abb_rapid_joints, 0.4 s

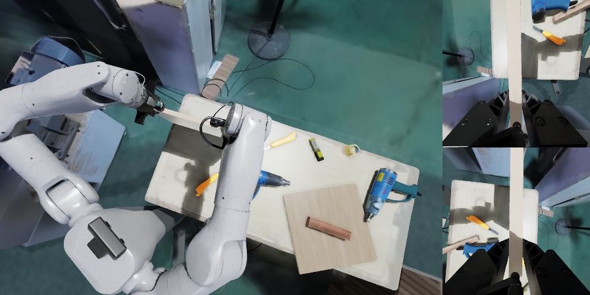R joints 37 -83 -36 -50 59 4 83, 505 15 338, 5 29 -96, 88 45 18, 16. L joints 111 39 -131 -101 -41 59 -81, 386 243 340, 19 -2 -98, -88 -44 -17, 16. Camera 345 -118 1068, 14 14 -98, 70 -71 0
T_ROB_R: MoveAbsJ [37.2,-83.2,-35.6,-50.0,59.5,4.4,83.3], vmax, fine, tool0;
T_ROB_R: g_MoveTo 16.3;
T_ROB_L: MoveAbsJ [111.3,38.9,-131.1,-101.1,-40.9,59.3,-80.6], vmax, fine, tool0;
T_ROB_L: g_MoveTo 16.3;

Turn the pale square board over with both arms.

T_ROB_R: MoveAbsJ [38.3,-83.3,-39.5,-52.4,63.1,3.5,80.4], vmax, fine, tool0;
T_ROB_R: g_MoveTo 0.0;
T_ROB_L: MoveAbsJ [108.5,40.5,-126.0,-102.6,-48.1,57.7,-73.4], vmax, fine, tool0;
T_ROB_L: g_MoveTo 0.0;
